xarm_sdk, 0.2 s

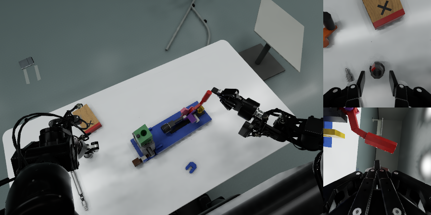R 421 -207 140, 91 41 -9, 5 9 99, 0. L 444 324 69, 16 -3 -99, -24 -97 -1, 47. Camera 136 167 847, 40 -20 -89, -45 -89 0
right.set_servo_cartesian([421.4, -206.9, 140.1, 95.0, 3.6, 114.9])
right.set_gripper_position(0)
left.set_servo_cartesian([444.1, 324.3, 69.5, -179.6, -9.4, -13.9])
left.set_gripper_position(456)

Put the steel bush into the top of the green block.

right.set_servo_cartesian([421.4, -206.7, 139.9, 95.0, 3.6, 114.9])
left.set_servo_cartesian([445.3, 324.1, 61.8, -179.8, -9.4, -13.7])
left.set_gripper_position(451)
